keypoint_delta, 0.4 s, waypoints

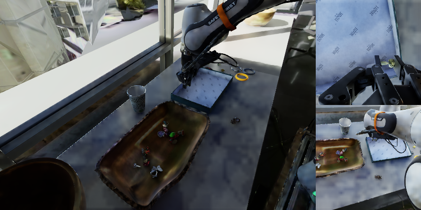R 123 477 694, -2 100 0, -77 -1 -64, 26. Camera 574, -3 66 75, 100 4 0

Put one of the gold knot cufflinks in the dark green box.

R495522532483500483523501516
